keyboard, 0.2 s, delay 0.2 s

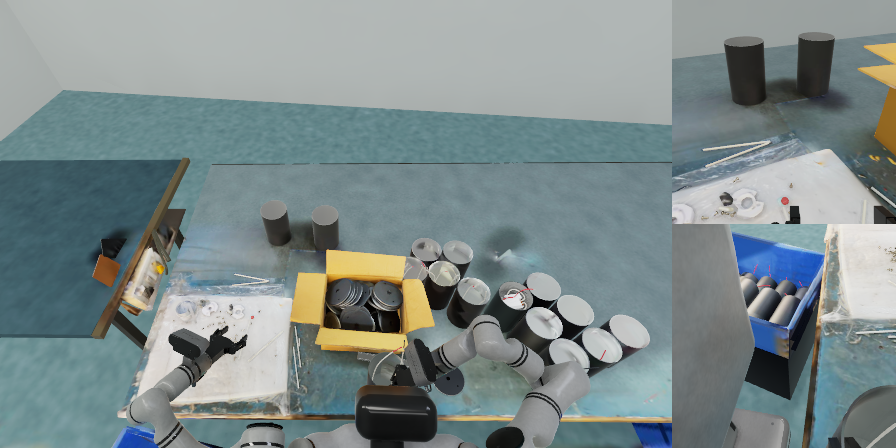R 129 1007 277, -58 81 -13, -19 2 98, 8. L -328 1028 441, 34 56 76, 91 0 -41, 64. Camera 1181, -1 76 65, 100 2 0

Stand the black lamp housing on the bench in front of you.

R> a32 f4 q1 x8
